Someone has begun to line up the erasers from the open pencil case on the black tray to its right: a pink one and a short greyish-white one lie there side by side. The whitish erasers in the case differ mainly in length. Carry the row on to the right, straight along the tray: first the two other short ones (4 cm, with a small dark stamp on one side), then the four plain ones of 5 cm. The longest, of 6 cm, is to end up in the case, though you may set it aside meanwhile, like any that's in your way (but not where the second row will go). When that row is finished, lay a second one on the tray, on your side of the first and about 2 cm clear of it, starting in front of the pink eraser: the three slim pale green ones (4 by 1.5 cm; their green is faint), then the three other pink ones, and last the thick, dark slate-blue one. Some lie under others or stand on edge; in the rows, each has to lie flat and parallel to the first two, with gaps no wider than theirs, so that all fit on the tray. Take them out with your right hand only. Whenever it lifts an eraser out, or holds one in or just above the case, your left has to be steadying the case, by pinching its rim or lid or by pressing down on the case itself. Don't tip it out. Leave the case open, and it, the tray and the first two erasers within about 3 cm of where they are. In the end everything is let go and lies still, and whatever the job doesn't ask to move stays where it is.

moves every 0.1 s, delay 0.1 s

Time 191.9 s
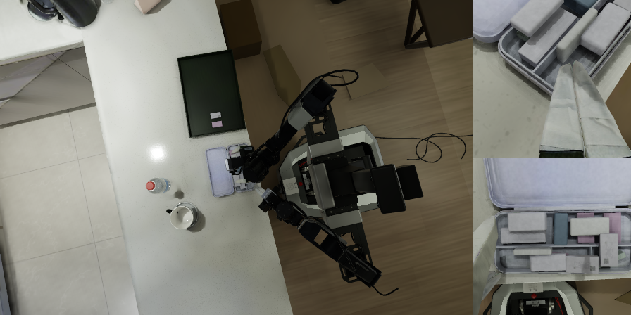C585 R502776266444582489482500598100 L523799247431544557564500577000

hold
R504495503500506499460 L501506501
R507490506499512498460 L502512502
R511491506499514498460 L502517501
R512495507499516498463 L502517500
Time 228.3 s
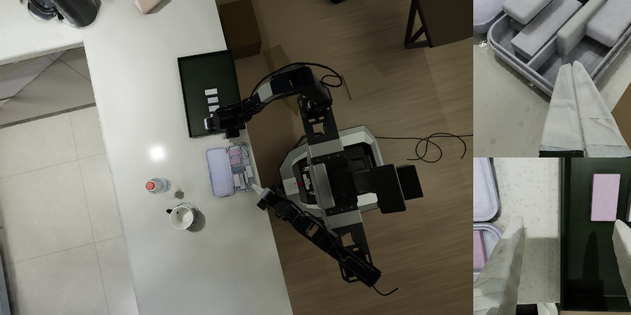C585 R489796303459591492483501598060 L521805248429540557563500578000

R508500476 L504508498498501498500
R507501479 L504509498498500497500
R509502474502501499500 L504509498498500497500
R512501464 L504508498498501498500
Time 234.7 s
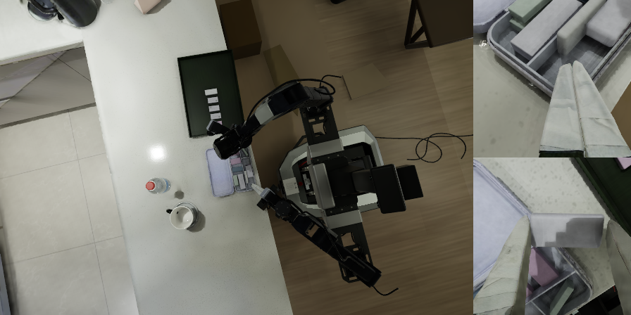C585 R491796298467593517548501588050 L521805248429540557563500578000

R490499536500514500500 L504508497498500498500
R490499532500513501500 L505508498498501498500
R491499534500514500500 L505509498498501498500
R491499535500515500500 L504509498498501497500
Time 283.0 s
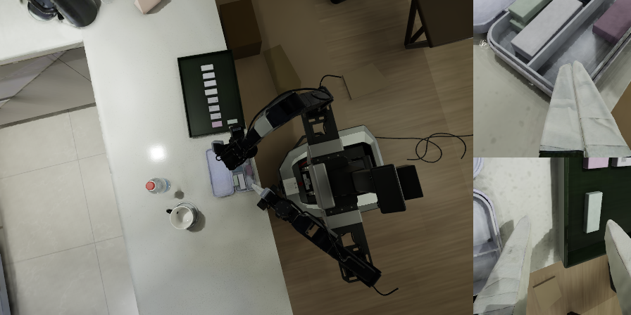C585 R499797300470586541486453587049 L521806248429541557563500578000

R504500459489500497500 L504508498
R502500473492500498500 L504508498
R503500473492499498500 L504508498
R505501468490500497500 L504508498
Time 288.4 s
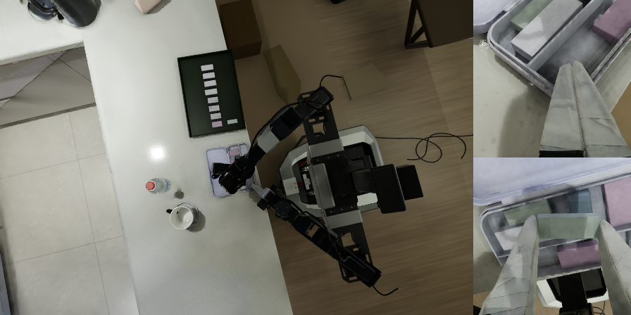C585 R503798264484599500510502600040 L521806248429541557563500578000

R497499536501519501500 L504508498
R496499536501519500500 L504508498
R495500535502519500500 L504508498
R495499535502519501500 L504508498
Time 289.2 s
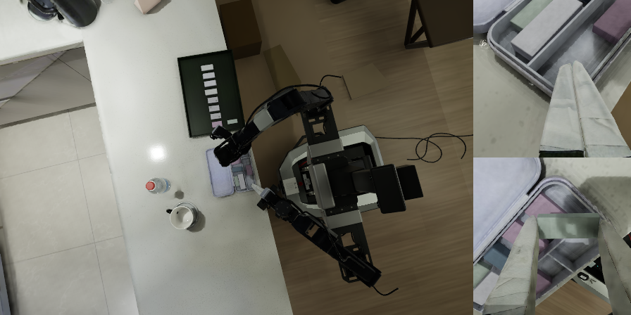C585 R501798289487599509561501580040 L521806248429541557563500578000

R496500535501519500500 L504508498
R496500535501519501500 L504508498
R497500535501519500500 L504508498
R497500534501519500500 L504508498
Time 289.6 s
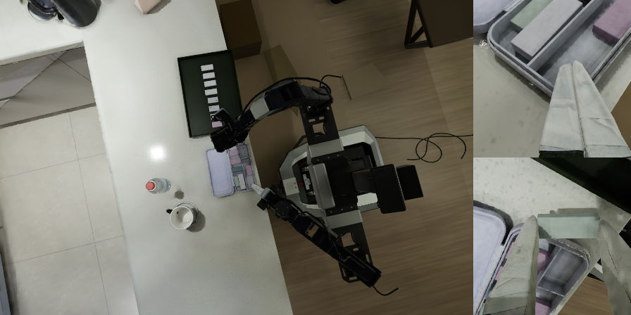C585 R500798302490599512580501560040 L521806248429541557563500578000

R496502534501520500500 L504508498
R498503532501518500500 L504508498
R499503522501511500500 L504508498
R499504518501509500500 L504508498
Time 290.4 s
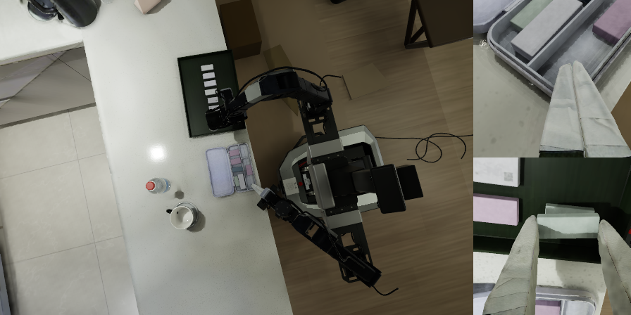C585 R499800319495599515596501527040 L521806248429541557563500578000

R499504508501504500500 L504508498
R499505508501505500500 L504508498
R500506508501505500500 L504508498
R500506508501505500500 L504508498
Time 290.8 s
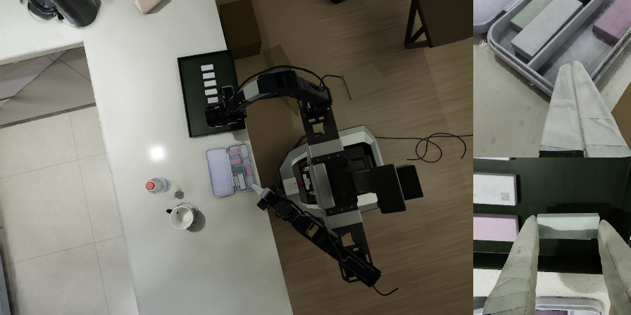C585 R498801321496599516598501521040 L521806248429541557563500578000

R500505508501505500500 L504508498
R500503506501503500500 L504508498
R500502504 L504508498
R499501503 L504508498
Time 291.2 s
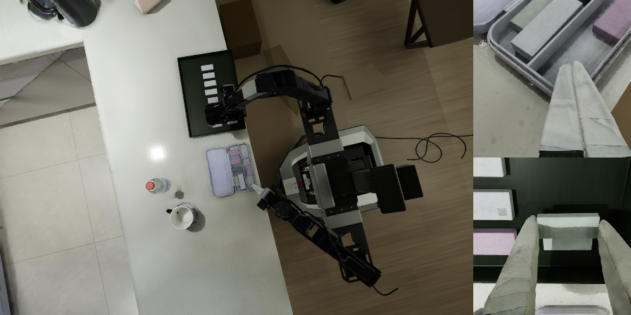C585 R498803323496599516599501516040 L521806248429541557563500578000

R500500502 L504508498
R500500502 L504508498
R500500502 L504508498
R499500502 L504508498
R500500502 L504508498
R500500502 L504508498
R500500502 L504508498
R500500502 L504508498
R500500502 L504508498
R500500502 L504508498
R499500502 L504508498
L504508498
L504508498
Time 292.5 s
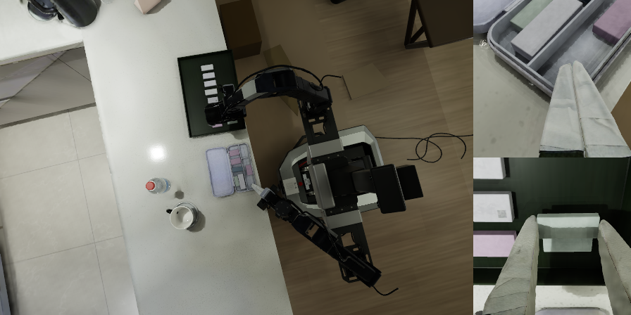C585 R498803323497599517599501516040 L521806248429541557563500578000

L504508498
R501505500 L504508498
R502510498500500499500 L504508498
R503511498 L504508498
R502510498 L504508498
R501507499 L504508498
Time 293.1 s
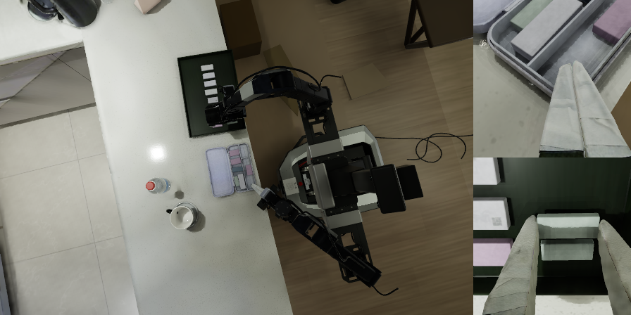C585 R499806323497599517599500515040 L521806248429541557563500578000

R501506499 L504508498
R501503499499500500514 L504508498
R500501499499500500507 L504508498
R500500498 L504508498
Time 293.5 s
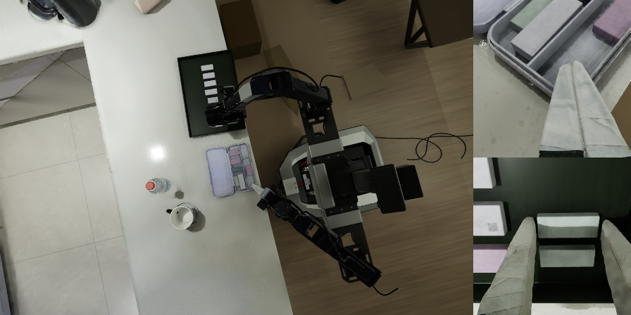C585 R499808323497599517599500515046 L521806248429541557563500578000

R500500498 L504508498
L504508498
R500500498 L504508498
R500500498 L504508498
R498488497499498500500 L504508498
R496475497 L504508498
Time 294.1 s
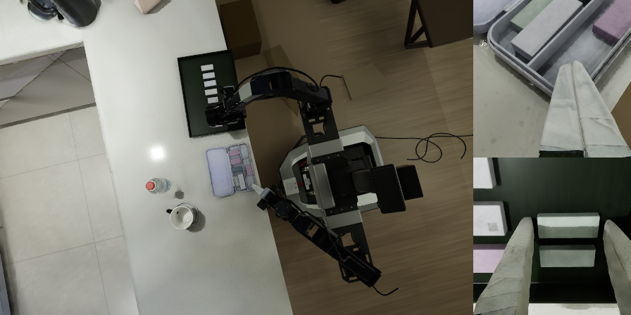C585 R499808323498599517599500515047 L521806248429541557563500578000

R496473487500490500510 L504508498
R496476477499483501510 L504508498
R502486468499480500505 L504508498
R504491468499480500500 L504508498
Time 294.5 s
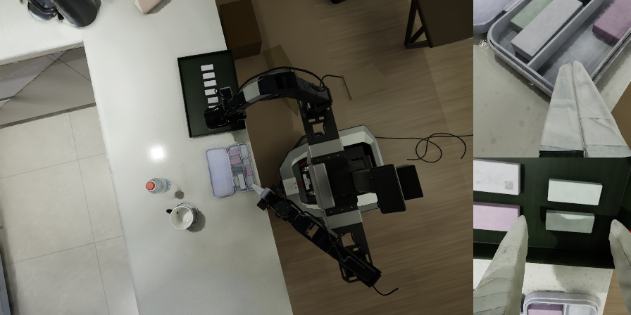C585 R498799318495599516596500530055 L521806248429541557563500578000

R506496467499480500494 L504508498
R506497467499480500494 L504508498
R505498467499480500500 L504508498
R503499467499480500500 L504508498
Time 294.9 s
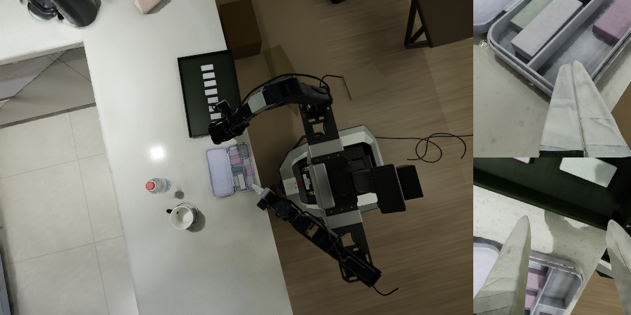C585 R500798306492599514584499555051 L521806248429541557563500578000

R502499466499480500500 L504508498
R501499465499481500500 L504508498
R503500466499481500500 L504508498
R503500466499480500500 L504508498
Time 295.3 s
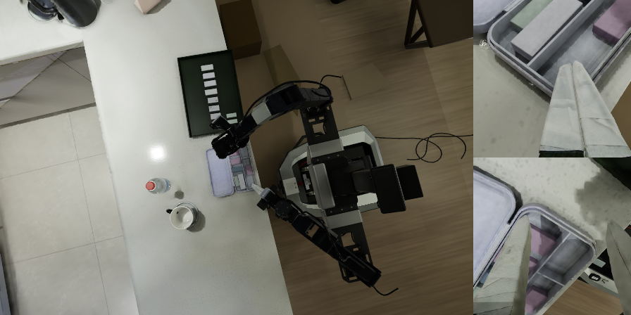C585 R501797293488599511566499575051 L521806248429541557563500578000

R503499466499480499500 L504508498
R503499465499480499500 L504508498
R504500465499480499500 L504508498
R504500464498480499500 L504508498
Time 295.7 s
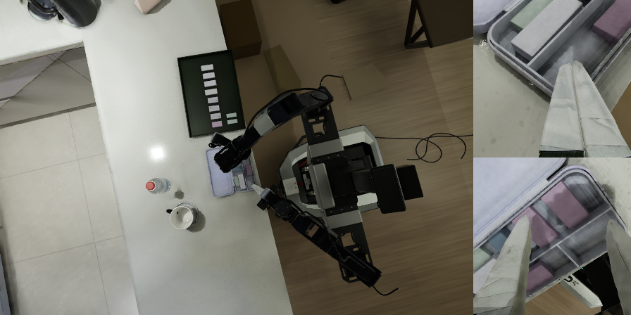C585 R501797281486599508543499590051 L521806248429541557563500578000

R504501465498480499500 L504508498
R504501465499481499500 L504508498
R504502465499481499500 L504508498
R504503466498481499500 L504508498
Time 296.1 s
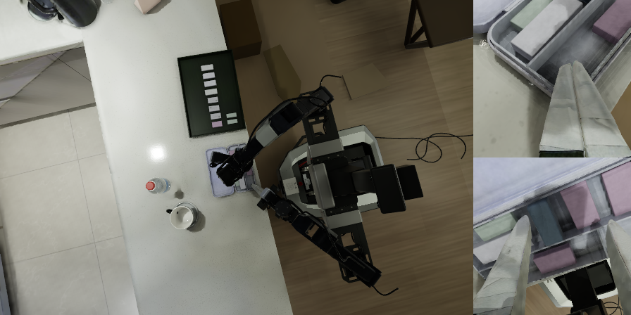C585 R502798269485599504517499599051 L521806248429541557563500578000

R503502478499488499500 L504508498
R503503482499491499500 L504508498
R503503483499490499500 L504508498
R503504483499490499500 L504508498
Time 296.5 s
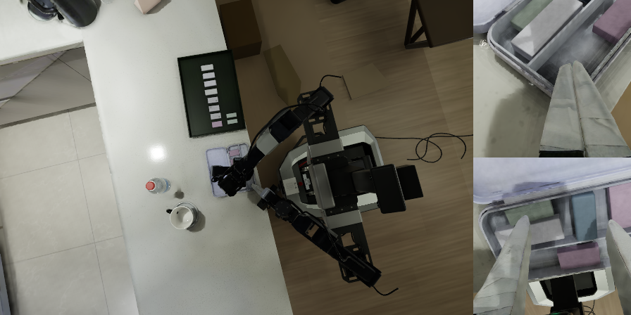C585 R503799260485599501499499600051 L521806248429541557563500578000

R503503485499491499500 L504508498
R503502489499494499500 L504508498
R502503491499496499500 L504508498
R503504492499495499500 L504508498
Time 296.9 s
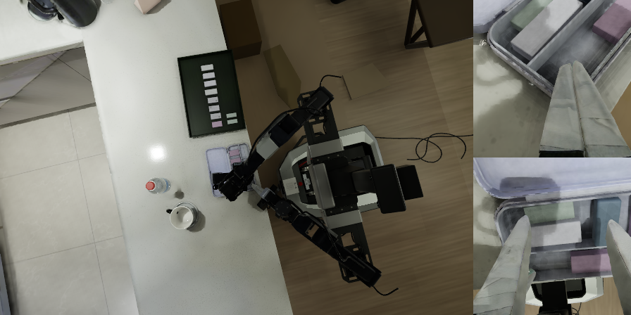C585 R503800256485599499490499600051 L521806248429541557563500578000

R503505491499494499500 L504508498
R503505491499494499500 L504508498
R502504491499495499500 L504508498
R502502493499497499500 L504508498
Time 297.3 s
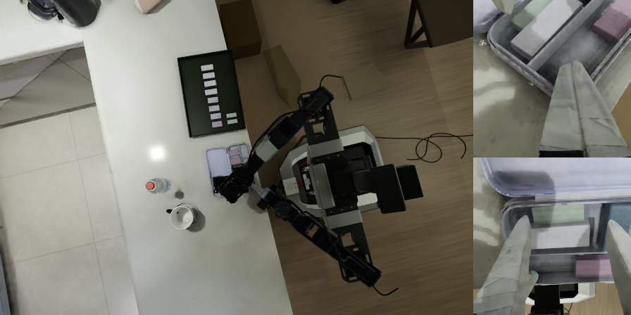C585 R503802254485599499484499599051 L521806248429541557563500578000

R502500496 L504508498
R502499497 L504508498
R502500497 L504508498
R502500497 L504508498
R502499497 L504508498
R502500497 L504508498
R502500497 L504508498
R502500498 L504508498
R502500498 L504508498
R502499498 L504508498
R502499498 L504508498
R502500497 L504508498
R502500497 L504508498
R502500498 L504508498
R502500498 L504508498
R502499498 L504508498
R502499498 L504508498
R502499498 L504508498
R502499497 L504508498
R502500497 L504508498
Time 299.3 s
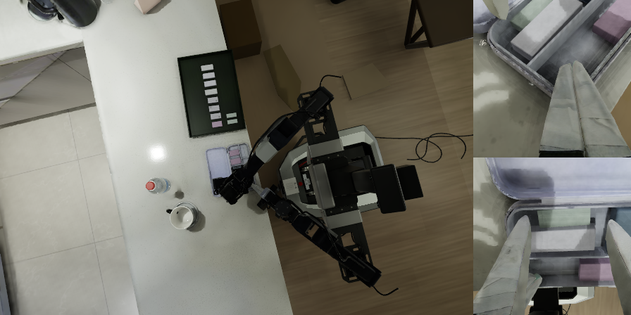C585 R503802253485599498482499598050 L521806248429541557563500578000

R502500498 L504508498
R502500498 L504508498
R502500498 L504508498
R502500499 L504508498
R501506499499497500500 L504508498
R501512500499495499500 L504508498
R502514501500496499500 L504508498
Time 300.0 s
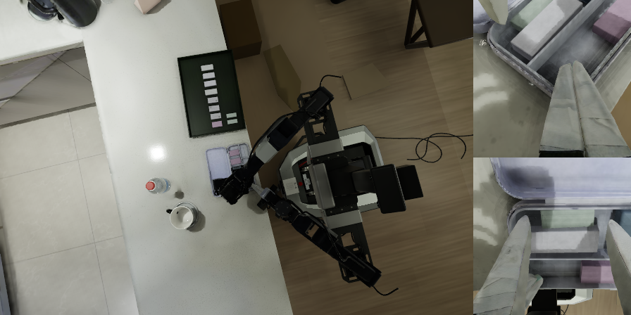C585 R504804252486599497479500598050 L521806248429541557563500578000

R501513501 L504508498
R501510502 L504508498
R500507502 L504508498
R500504501500500500483 L504508498
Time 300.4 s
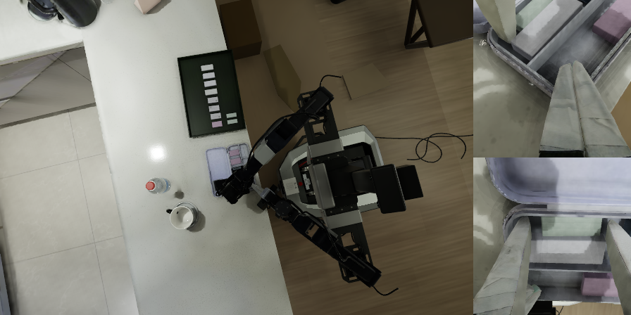C585 R504808252486599496477501597050 L521806248429541557563500578000

R500502501500500500483 L504508498
R500501501500500499491 L504508498
R500501501500500499495 L504508498
R500502501500500500495 L504508498
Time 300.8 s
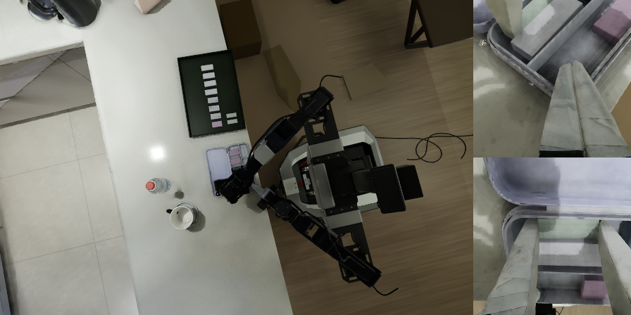C585 R504808252486599496477501597039 L521806248429541557563500578000

R500502501500500500495 L504509498
R499490500500500500505 L504508498
R497480498 L504508498
R496473506500506500500 L504508498
R495470513499512501500 L504508498
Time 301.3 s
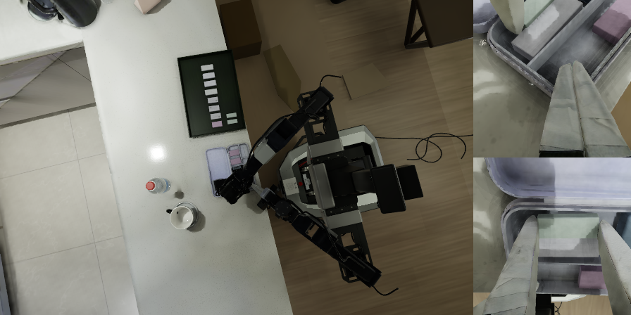C585 R504805253487599497478500597039 L521806248429541557563500578000

R496478526500516501500 L504508498
R496488533500518500500 L504508498
R498496539501519500500 L504508498
R498499540502520500500 L504508498
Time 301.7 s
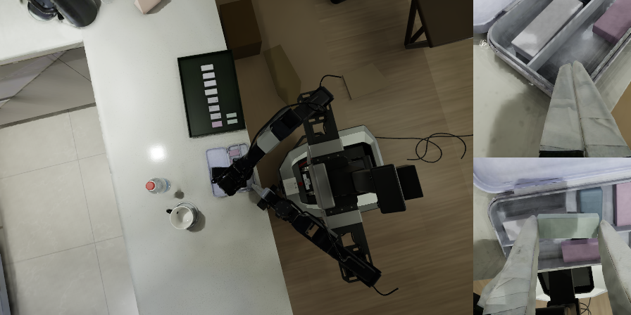C585 R503797262486599498499502600039 L521806248429541557563500578000

R498500539502519500500 L504508498
R496499538501519500500 L504508498
R495498537501519501500 L504508498
R495499537501519501500 L504508498
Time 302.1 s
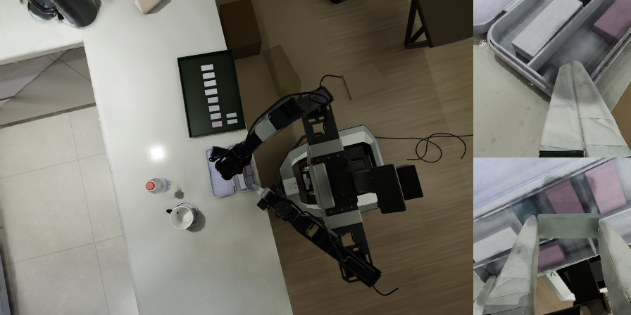C585 R503797276488599502526501596039 L521806248429541557563500578000

R497500537501519500500 L504508498
R496500537501520500500 L504508498
R496500537501520501500 L504508498
R496500537502519501500 L504508498
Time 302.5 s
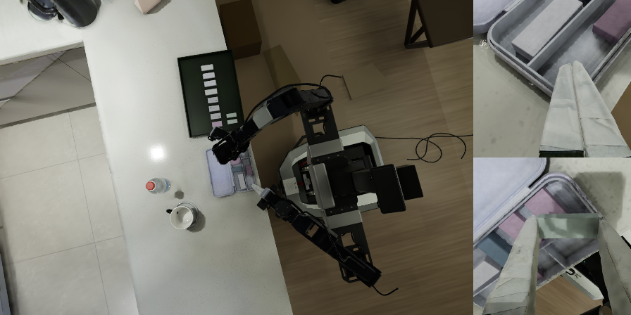C585 R501797289489599505551501586039 L521806248429541557563500578000

R497499537502519500500 L504508498
R496499537501519500500 L504508498
R496499537501519500500 L504508498
R497500537501520500500 L504508498
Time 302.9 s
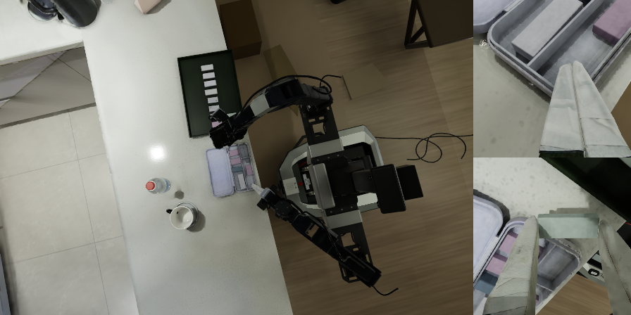C585 R500797302491599509572500570039 L521806248429541557563500578000

R497501536501520500500 L504508498
R497502536501519500500 L504508498
R496503536501519501500 L504508498
R497504533501518501500 L504508498
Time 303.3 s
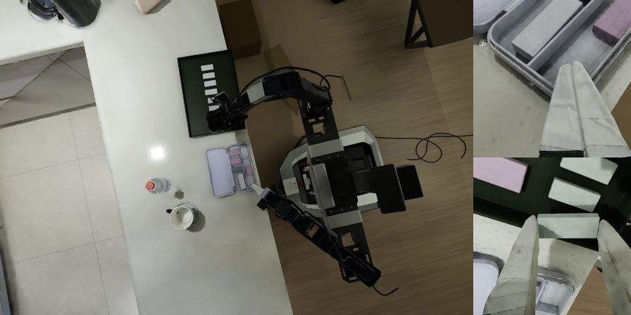C585 R499798316494599511588500548039 L521806248429541557563500578000

R499503523501512500500 L504508498
R499505518501509500500 L504508498
R498506517501510500500 L504508498
R499506516501509500500 L504508498
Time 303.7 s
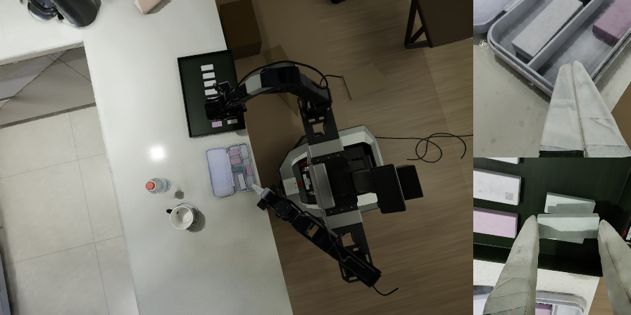C585 R498799324495599512595501532039 L521806248429541557563500578000

R499506514501508500500 L504508498
R500504510501506500500 L504508498
R500505508501505499500 L504508498
R500506507501505499500 L504508498
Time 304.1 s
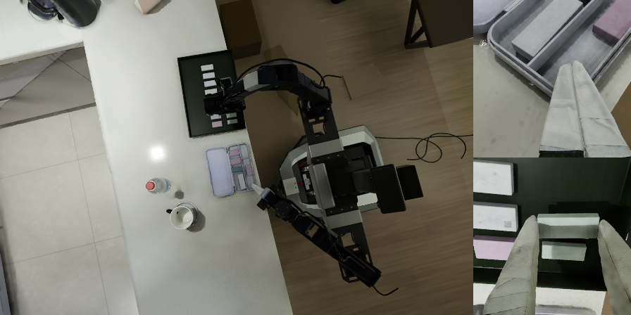C585 R497801328496599512597501523039 L521806248429541557563500578000

R500507507501505500500 L504508498
R499506507501505500500 L504508498
R500506507501504500500 L504508498
R500504505 L504508498
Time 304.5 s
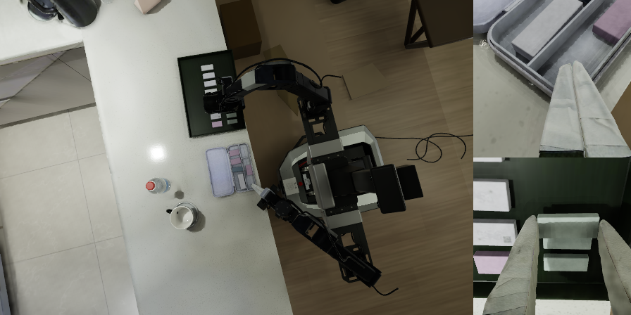C585 R497803330497599513598501517039 L521806248429541557563500578000

R500501503 L504508498
R500500502 L504508498
R500500502 L504508498
R500500502 L504508498
R500500502 L504508498
R500500502 L504508498
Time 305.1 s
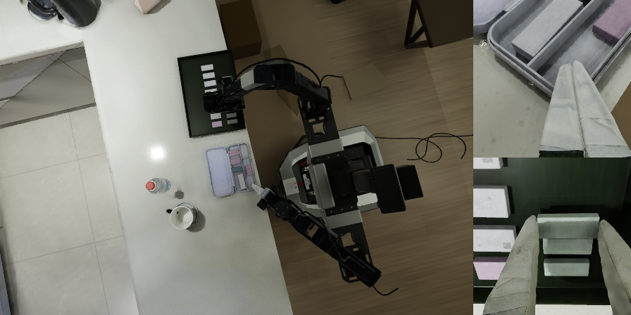C585 R497804330497599513599501516039 L521806248429541557563500578000

L504508498
L504508498
L504508498
R501505498498500499500 L504508498
R502509495497500499500 L504508498
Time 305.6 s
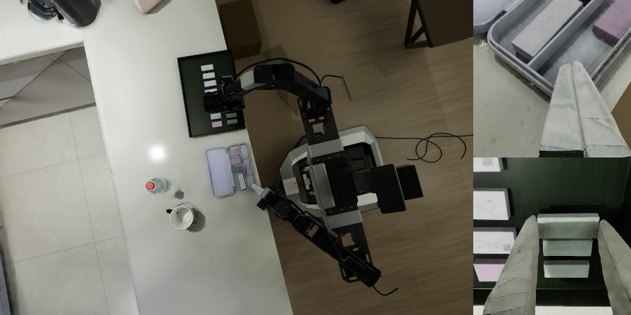C585 R497804331497599513599500516039 L521806248429541557563500578000

R502510495497500499500 L504508498
R502509495497500499500 L504508498
R501507496 L504508498
R501506496 L504508498
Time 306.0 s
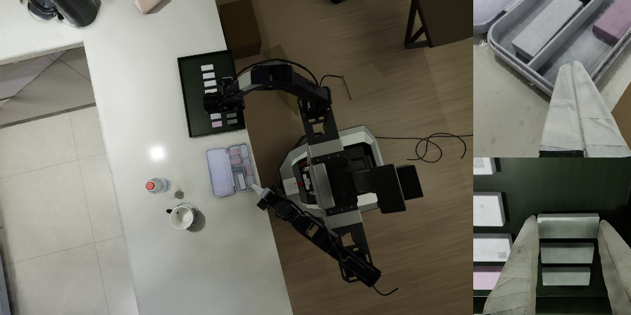C585 R497807330498599512599500516039 L521806248429541557563500578000

R501503497498500499514 L504508498
R501502496498500500507 L504508498
R501501497 L504508498
R501500497 L504508498
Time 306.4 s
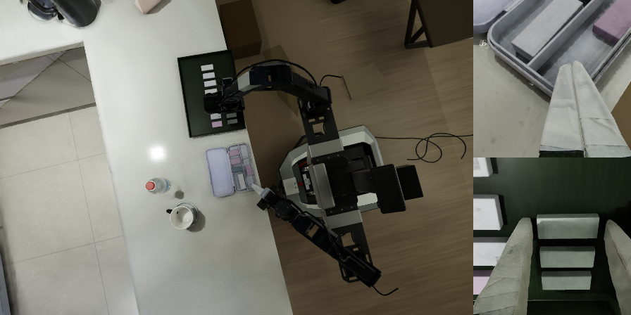C585 R497808330498599512599500515048 L521806248429541557563500578000

R501500497 L504508498
R501500497 L504508498
R501500497 L504508498
R498488496498499499500 L504508498
R496477495499498500500 L504508498
R495477490500490502484 L504508498
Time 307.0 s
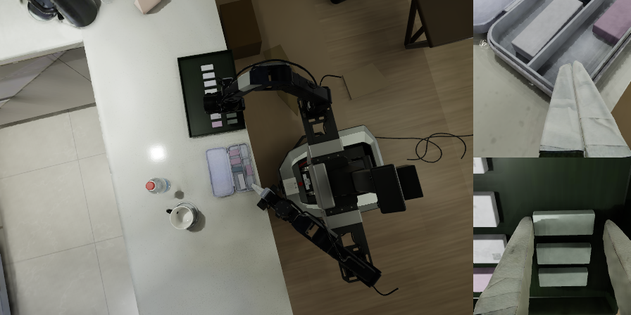C585 R498806330500599511599498515047 L521806248429541557563500578000

R497481485500483503484 L504508498
R502488480500481502491 L504508498
R504492479501481502500 L504508498
R505495478501480502500 L504508498
